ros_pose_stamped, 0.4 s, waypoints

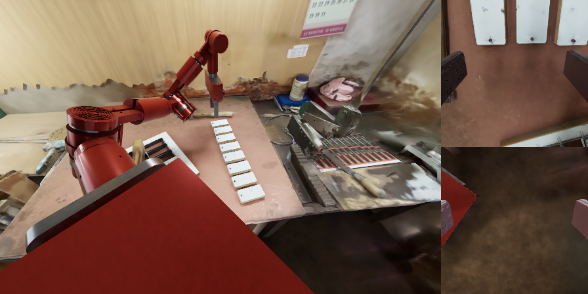R 369 -404 144, 22 4 -97, 61 -79 10, 94. L 524 525 143, 1 1 -100, -48 -88 -1, 79. Base. Head 46 47. Camera 95 42 559, 48 48 -74, 72 -70 1
right_pose: {position: {x: 0.3688, y: -0.4037, z: 0.1438}, orientation: {x: 0.938, y: 0.327, z: 0.112, w: 0.016}}
right_gripper: {position: 0.0939}
left_pose: {position: {x: 0.5239, y: 0.5254, z: 0.1427}, orientation: {x: -0.969, y: 0.248, z: -0.003, w: 0.004}}
left_gripper: {position: 0.0791}
base: {forward: 0.0000, left: 0.0000, turn_left: 0.000}
head: {pan: 0.799, tilt: 0.820}

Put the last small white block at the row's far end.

finished: true
